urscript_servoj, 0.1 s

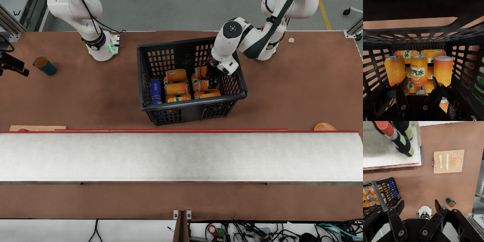R joints -2 -4 -1 -88 3 77 1, 489 -544 510, -12 4 -99, -7 -100 -3, 89. L joints -10 -3 -40 -141 -10 144 -138, 315 143 166, 1 -11 -99, 100 9 0, 77. Camera 830 11 1019, -32 -1 -95, 0 100 -1
servoj([-0.0434, -0.0656, -0.0240, -1.5302, 0.0441, 1.3390, 0.0099]) # right
rq_move(0) # right
servoj([-0.1731, -0.0450, -0.7039, -2.4690, -0.1659, 2.5209, -2.4044]) # left
rq_move(34) # left

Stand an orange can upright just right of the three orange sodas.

servoj([-0.1759, -0.0314, -0.7151, -2.4653, -0.1667, 2.5257, -2.4166]) # left
